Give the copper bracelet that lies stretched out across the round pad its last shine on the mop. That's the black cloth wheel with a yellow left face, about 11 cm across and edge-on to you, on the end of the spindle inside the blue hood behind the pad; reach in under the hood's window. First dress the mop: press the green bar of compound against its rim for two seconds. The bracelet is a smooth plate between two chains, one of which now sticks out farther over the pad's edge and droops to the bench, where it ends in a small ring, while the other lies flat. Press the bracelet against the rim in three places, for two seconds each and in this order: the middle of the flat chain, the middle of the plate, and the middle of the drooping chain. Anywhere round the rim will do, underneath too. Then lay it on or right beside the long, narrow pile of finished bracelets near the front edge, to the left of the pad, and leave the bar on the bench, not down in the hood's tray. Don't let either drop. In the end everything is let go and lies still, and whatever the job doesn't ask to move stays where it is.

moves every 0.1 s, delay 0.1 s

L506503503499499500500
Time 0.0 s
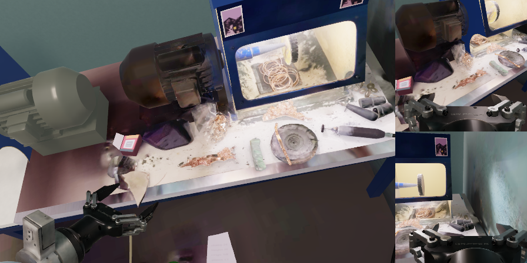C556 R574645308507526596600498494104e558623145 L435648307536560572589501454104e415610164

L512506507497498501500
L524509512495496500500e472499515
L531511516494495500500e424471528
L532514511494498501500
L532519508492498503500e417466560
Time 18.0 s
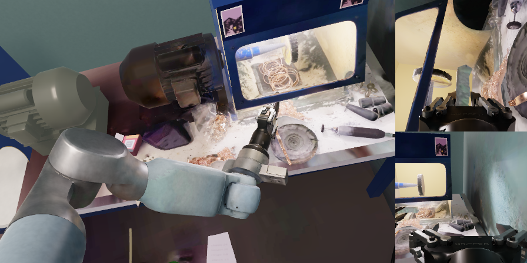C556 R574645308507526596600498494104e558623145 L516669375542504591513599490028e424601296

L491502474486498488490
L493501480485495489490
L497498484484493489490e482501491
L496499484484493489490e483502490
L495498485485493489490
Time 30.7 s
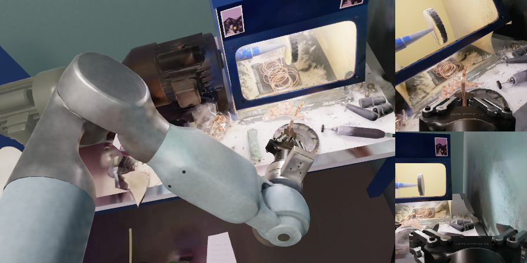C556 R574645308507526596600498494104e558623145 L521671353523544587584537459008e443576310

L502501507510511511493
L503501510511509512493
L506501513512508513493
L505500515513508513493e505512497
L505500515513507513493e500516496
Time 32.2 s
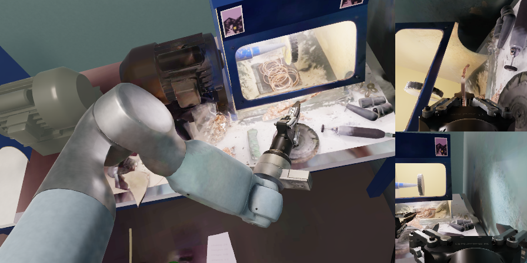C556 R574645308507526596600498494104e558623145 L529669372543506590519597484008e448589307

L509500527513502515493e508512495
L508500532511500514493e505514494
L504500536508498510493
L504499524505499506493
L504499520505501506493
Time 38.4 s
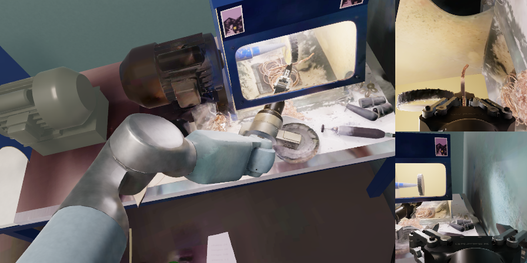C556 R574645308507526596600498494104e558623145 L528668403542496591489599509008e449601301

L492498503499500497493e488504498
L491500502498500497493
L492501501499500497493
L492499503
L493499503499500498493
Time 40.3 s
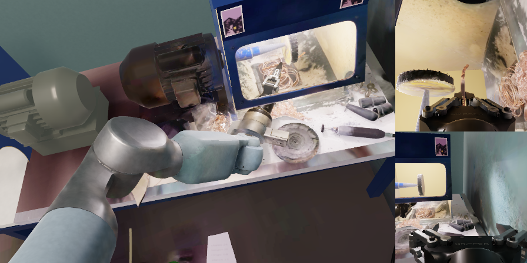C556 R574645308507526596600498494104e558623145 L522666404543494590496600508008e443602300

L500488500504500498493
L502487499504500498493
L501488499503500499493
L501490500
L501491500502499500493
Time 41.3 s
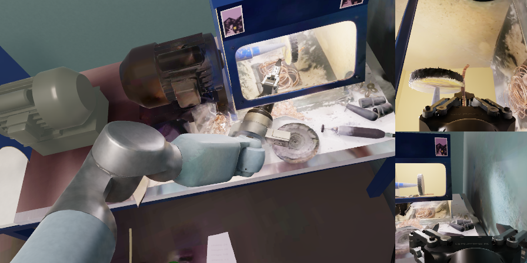C556 R574645308507526596600498494104e558623145 L522662403540489591498599513008e443603299

L503491502502498499493
L503491502
L503491502502498499493
L503491502
L503491502502498500493
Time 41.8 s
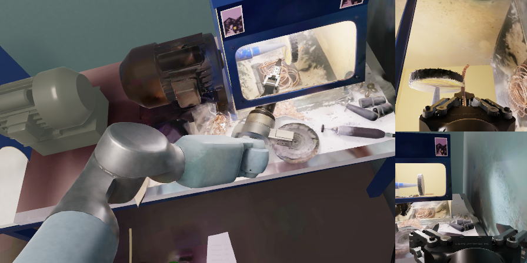C556 R574645308507526596600498494104e558623145 L522662403537489592498599512008e443604299

L503491502
L503491501502498499493
L503491501
L503491501502498499493
L503490502
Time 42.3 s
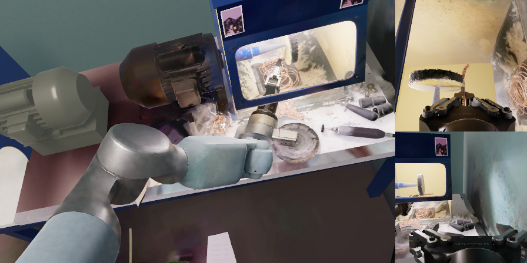C556 R574645308507526596600498494104e558623145 L521662403534489594497599512008e444605299

L503490502502498499493
L503490502
L503490501502498499493
L503490501502498500493
L504495502
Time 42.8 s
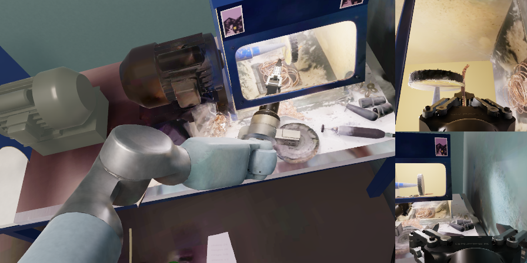C556 R574645308507526596600498494104e558623145 L521662403530490595497599512008e445605298

L504501502501499500493
L501509500496500499493
L498518497492501499493
L490513493493503496493
L488504491495505493493
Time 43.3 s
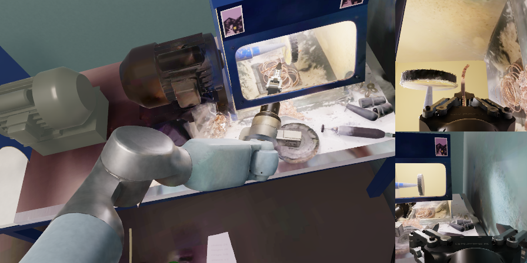C556 R574645308507526596600498494104e558623145 L520667402531495595500600505008e444605298

L487501491496504492493
L492499493498503494493
L497499494498502496493
L496500495498502497493
L497500496499502496493
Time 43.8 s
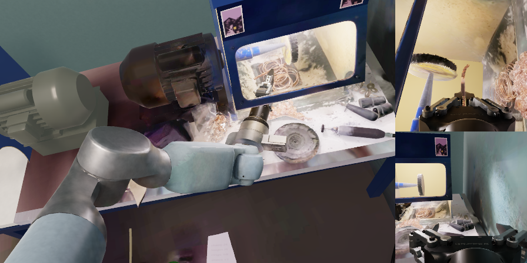C556 R574645308507526596600498494104e558623145 L515667399536497593510600500008e435604298

L496499497499502497493e491503496
L496500496499501497493
L494501497499501497493
L497501496499502497493
L497500497
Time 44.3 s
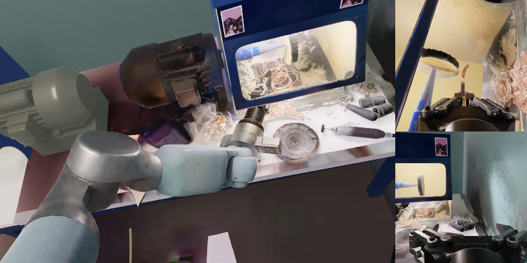C556 R574645308507526596600498494104e558623145 L513667398538496592516599498008e432604297

L499500498
L502500498
hold
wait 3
L500497501502497498493
L500493502503495497493
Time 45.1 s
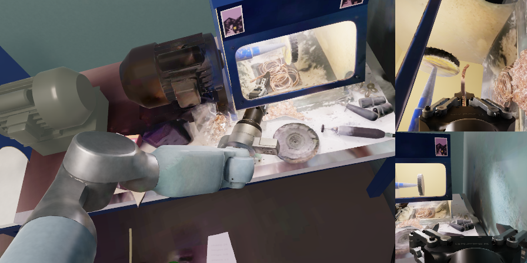C556 R574645308507526596600498494104e558623145 L512666397537494593517599500008e431605297

L502491501503496497493
L500489501503498498493
L499491502
L500491502502500499493
L500492503502501499493
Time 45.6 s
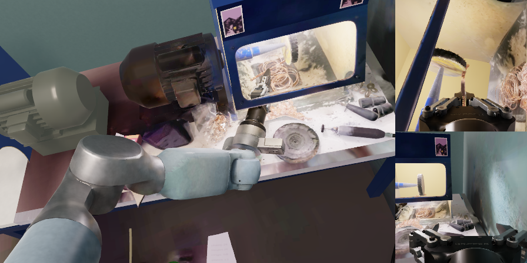C556 R574645308507526596600498494104e558623145 L513664397534491594519598503008e432606296

L500492503
L499492503501502499493
L499492504
L500493505501502499493
L500493504
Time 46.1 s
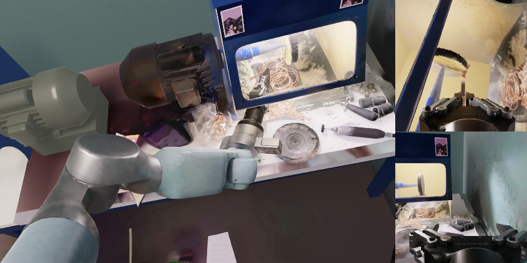C556 R574645308507526596600498494104e558623145 L513663397536490593520598502008e431605296

L500493504502502500493
L499493505
L499493505501502499493
L499493505
L499492505502502499493
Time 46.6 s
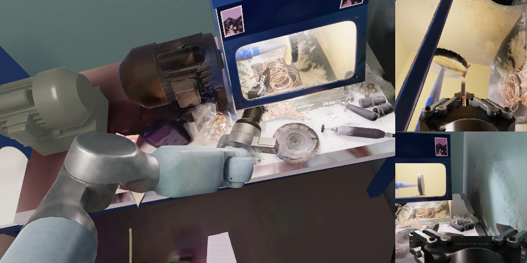C556 R574645308507526596600498494104e558623145 L513663397539490591520598502008e431605296

L499492505
L499492505502502500493
L499492505
L499492505501502499493
L499492505
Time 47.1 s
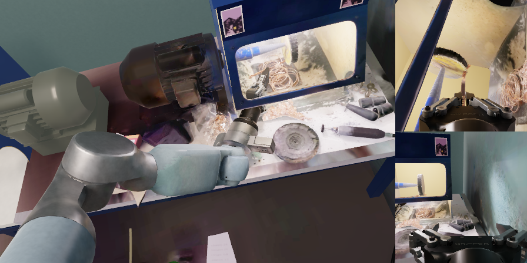C556 R574645308507526596600498494104e558623145 L513663398542490590520598501008e430604297

L499492505502502500493
L499492505
L499492506501502499493
L499493506
L499497505501501500493
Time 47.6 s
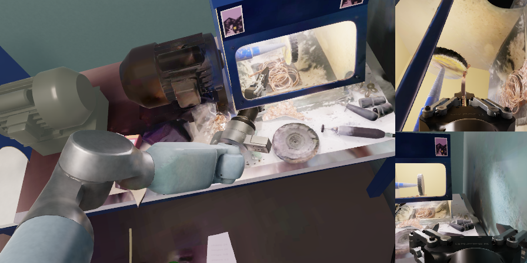C556 R574645308507526596600498494104e558623145 L512663398546490588520598501008e429603297

L499501505500500500493
L499503504
L500505502499500500493
L500504501
L501505501498500501493
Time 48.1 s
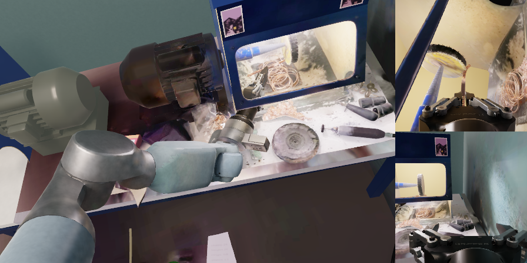C556 R574645308507526596600498494104e558623145 L512664399546490588520598501008e430604297

L501506500497500501493
L501506500497500502493e495500498
L500506500497500502493
L498504501
hold
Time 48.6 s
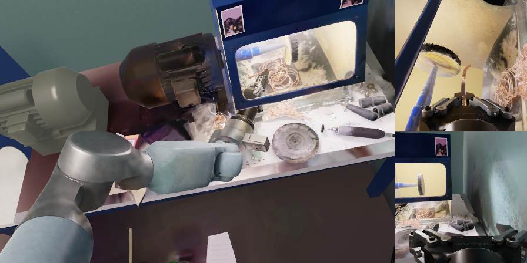C556 R574645308507526596600498494104e558623145 L512667399546495589517598496008e429604297

hold
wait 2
L500501496499499501493
L501502491
L504503480499498503493
L504505473499496504493
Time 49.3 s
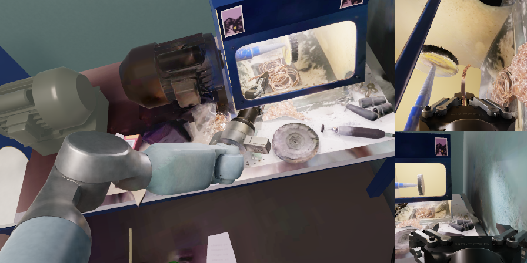C556 R574645308507526596600498494104e558623145 L512668396544497590514599496008e427604296

L506505464498497503493
L506504460
L504502471e489506492
L503503471496501498493e485505491
L499501467494501496493
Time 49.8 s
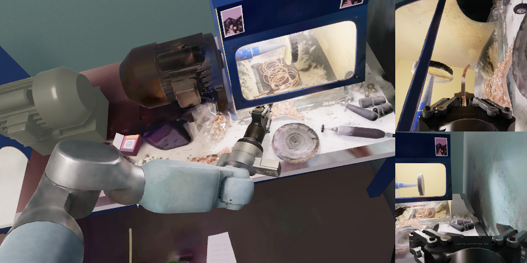C556 R574645308507526596600498494104e558623145 L513670381541501591513599493008e421604293

L500500468495502496493
L498501467492503496493
L494501466489503496493
L494501471490503496493
L493499470489503496493
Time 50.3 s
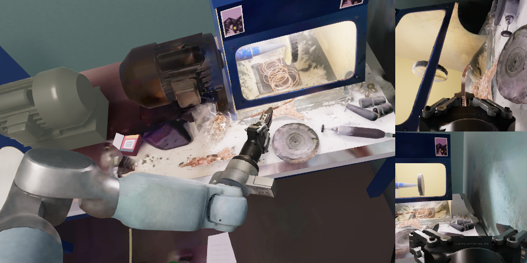C556 R574645308507526596600498494104e558623145 L511671366545511589519596478008e410601290

L488499468486503497493
L489499474489503497493
L489498477488503496493
L483502476484504496493
L475501480482504496493
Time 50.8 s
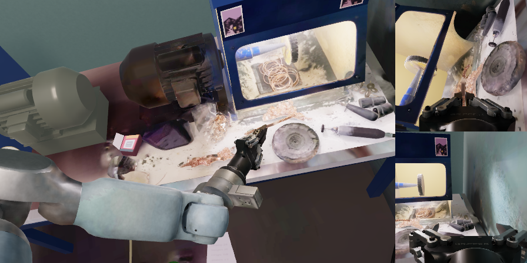C556 R574645308507526596600498494104e558623145 L503672353550529581522586455008e397592285

L475501485482503496493e464473479
L474501490483503496493e467475477
L474501491482503495493
L473501492483503496493
L473499493484503496493
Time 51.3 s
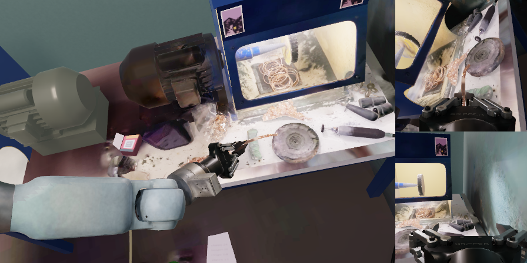C556 R574645308507526596600498494104e558623145 L490675346558550564524564427008e381579276

L473500492483503496493
L472501494483503496493
L471501495484503496493
L470502496484502497493
L470502496483502497493
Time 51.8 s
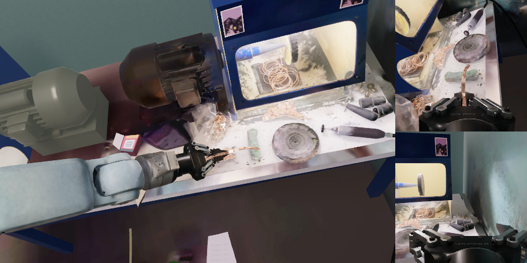C556 R574645308507526596600498494104e558623145 L477677339566563541523535409008e374570268

L471502496483503496493e494497489
L471505498485502497493e497502493
L474509499487501498493
L481508498490501498493
L487509500494501499493
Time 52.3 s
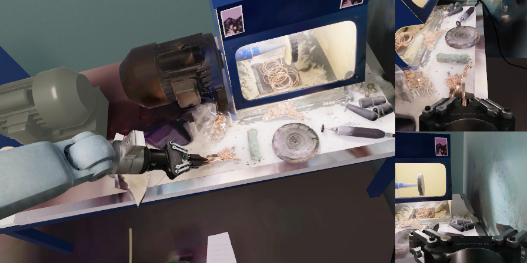C556 R574645308507526596600498494104e558623145 L465680336571567520520508402008e372569265

L492510500496501499493
L495510499496501499493
L495509499496500500493
L495508499
L496507498498501500493
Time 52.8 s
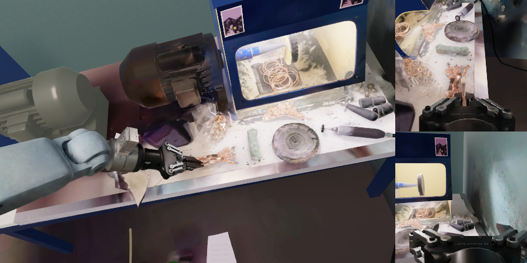C556 R574645308507526596600498494104e558623145 L462683336572568516519503402008e374570267

L498506497
L499506499
L499506498498500500493
L499506498
L499504499
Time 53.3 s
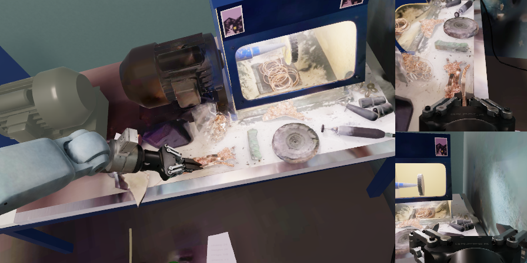C556 R574645308507526596600498494104e558623145 L461686336572568514518500402008e374571268

L500502499
hold
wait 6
L500500500500500500514
L500500500500500500514
L500500500500500500512
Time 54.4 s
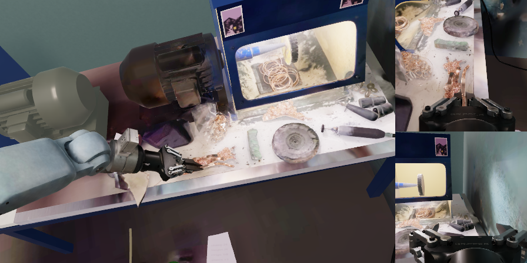C556 R574645308507526596600498494104e558623145 L461686336572568513518500402017e375572269

hold
hold
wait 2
L498496499
L497492499
L493479497
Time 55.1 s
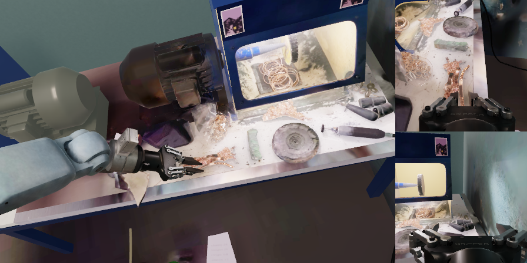C556 R574645308507526596600498494104e558623145 L461685335572568513518500402020e373570267

L491468496
L488458495
L489454493
L492463495
L496474497
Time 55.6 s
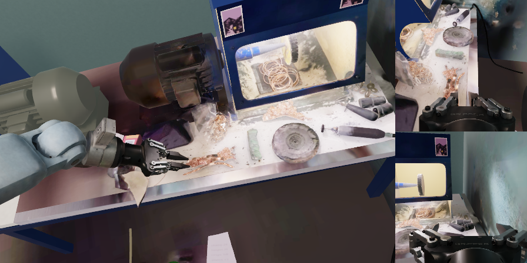C556 R574645308507526596600498494104e558623145 L455668332572568513519499402020e368563258

L499488498
L499495500
hold
hold
hold
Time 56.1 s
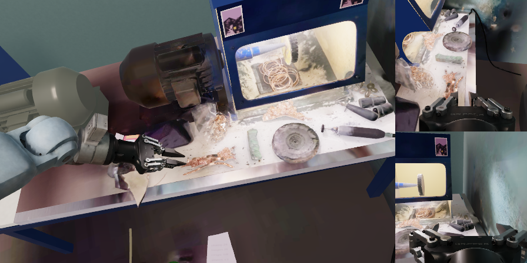C556 R574645308507526596600498494104e558623145 L454665331572568513518499402020e367562255

hold
hold
hold
hold
hold
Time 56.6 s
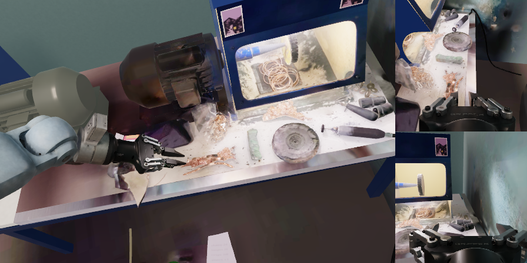C556 R574645308507526596600498494104e558623145 L454664331572568513518500402020e367561255

hold
hold
hold
hold
hold
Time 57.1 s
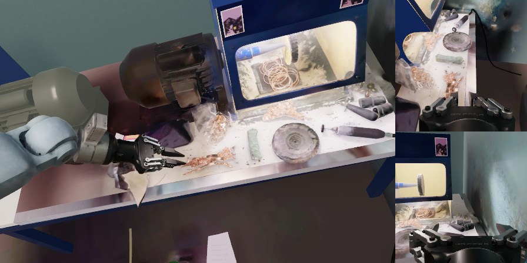C556 R574645308507526596600498494104e558623145 L454664331572568513518500402020e367561255

done
